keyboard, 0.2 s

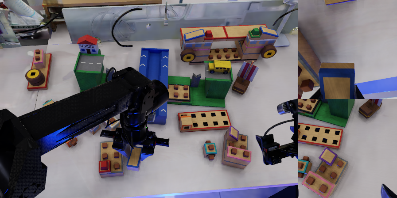R 308 533 265, -19 71 68, 96 0 27, 85. L -28 644 250, 0 97 -23, 98 -4 -18, 31. Camera 710, 1 83 56, 100 -1 0

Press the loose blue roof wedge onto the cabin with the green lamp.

L> a10 r16 w16 i3 e15 l2 x31
